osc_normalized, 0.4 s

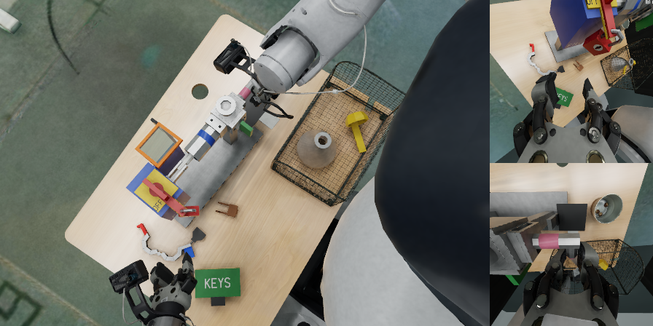R 373 -213 212, 18 -1 -98, -11 -99 -1, 20. L 318 211 241, 41 -57 -71, -44 -81 40, 46. Camera 220 101 1107, 11 -17 -98, -84 -54 0

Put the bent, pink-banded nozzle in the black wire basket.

[-0.024, 0.002, 0.058, 0.051, 0.450, 0.004, 1.00, 0.000, 0.000, 0.000, 0.000, 0.000, 0.000, 0.23]
